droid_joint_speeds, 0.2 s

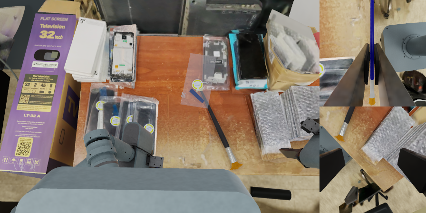R joints 155 -75 -75 -120 33 138 -42, 348 -362 155, 16 19 -97, 76 -66 0, 88. L joints -133 -100 151 -115 -13 107 29, 280 0 51, -8 -37 -93, -99 10 4, 7. Camera 190 -12 927, 30 1 -95, 2 -100 0

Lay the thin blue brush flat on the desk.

[0.00, 0.00, 0.00, 0.00, 0.00, 0.00, 0.00, 0.00, -0.07, -0.07, -0.01, -0.08, -0.04, 0.16, -0.06, 0.99]
